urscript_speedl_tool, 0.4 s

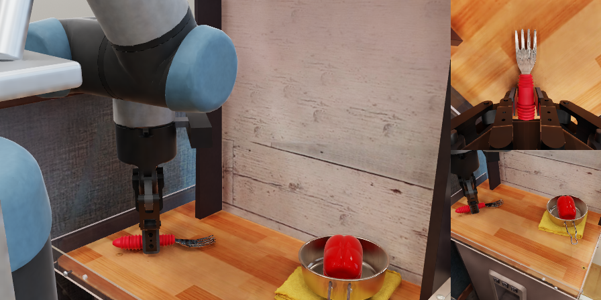R -99 331 650, 0 100 -1, 14 -1 -99, 24. Camera 354, 0 31 95, 100 0 0

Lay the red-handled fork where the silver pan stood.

speedl(in_tool([-0.001, 0.001, 0.001, 0.00, 0.00, 0.00]), a=5)
rq_move(130)
